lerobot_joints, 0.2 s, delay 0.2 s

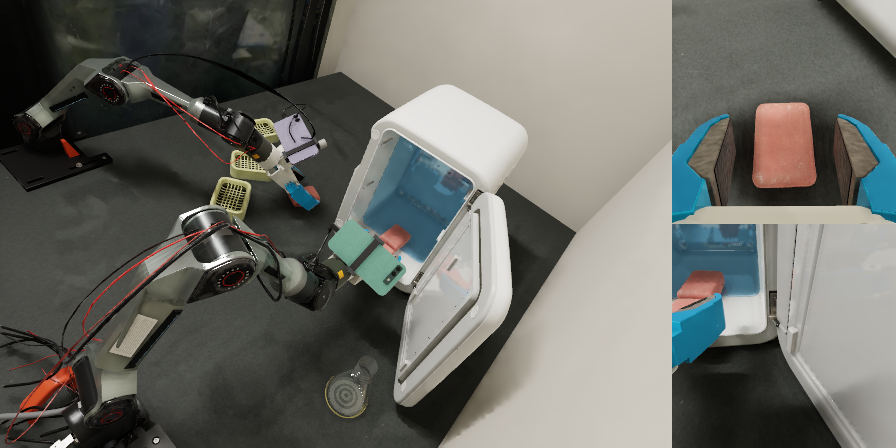R joints -15 115 -58 -29 -41 157, 594 -258 97, 88 29 -38, 32 -95 0, 84. L joints 28 133 -120 35 50 82, 557 21 34, 70 -5 -71, -7 -100 -1, 86. Camera 14 -653 786, 52 50 -69, 83 -50 27
{"right_j1.pos": -15.1, "right_j2.pos": 115.4, "right_j3.pos": -58.0, "right_j4.pos": -29.3, "right_j5.pos": -40.7, "right_j6.pos": 156.9, "right_grip.pos": 54, "left_j1.pos": 28.2, "left_j2.pos": 132.9, "left_j3.pos": -120.0, "left_j4.pos": 35.4, "left_j5.pos": 50.0, "left_j6.pos": 82.5, "left_grip.pos": 55}

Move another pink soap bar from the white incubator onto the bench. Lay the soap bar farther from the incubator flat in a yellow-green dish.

{"right_j1.pos": -14.3, "right_j2.pos": 118.6, "right_j3.pos": -59.8, "right_j4.pos": -27.0, "right_j5.pos": -42.0, "right_j6.pos": 154.9, "right_grip.pos": 54, "left_j1.pos": 28.3, "left_j2.pos": 132.7, "left_j3.pos": -118.9, "left_j4.pos": 35.8, "left_j5.pos": 48.4, "left_j6.pos": 81.8, "left_grip.pos": 54}
